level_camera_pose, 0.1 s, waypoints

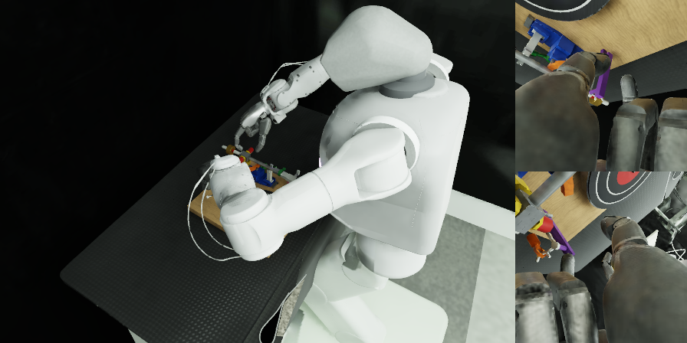R -16 923 1024, -4 82 -57, 96 -12 -25, 47, tips -48 -68 200, -44 -124 198, -21 -77 97, -3 -80 91, 17 -87 79. L -102 937 873, 12 97 23, -83 -3 56, 22, tips -43 85 194, -41 112 193, -20 80 101, 0 82 92, 19 85 84. Camera 1086, 1 71 70, 100 -1 0
R496731506496582443596488475047t500500500i500500500m500500500r500500500l500500500 L475734468512597523417497556022t500500500i500500500m500500500r500500500l500500500

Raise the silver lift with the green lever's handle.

R504731506484568429586474456050t500499500i500501500 L475734468512597523417498556025t500501500i500499500
